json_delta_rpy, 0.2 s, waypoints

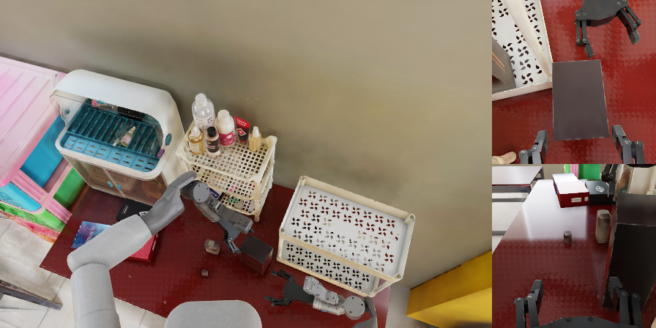R 265 -115 105, 31 94 -17, 95 -32 0, 72. L 395 -30 164, -34 -55 -76, -85 53 0, 72. Camera 34 -49 1290, 50 1 -87, -1 -100 -2

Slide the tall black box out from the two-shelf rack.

{"right": {"position": {"x": 0.1, "y": 0.0, "z": 0.0}}, "left": {"position": {"x": -7.1, "y": -8.6, "z": -16.5}, "rotation": {"roll": 0.8, "pitch": -0.2, "yaw": -0.5}, "grip": 1.00}}
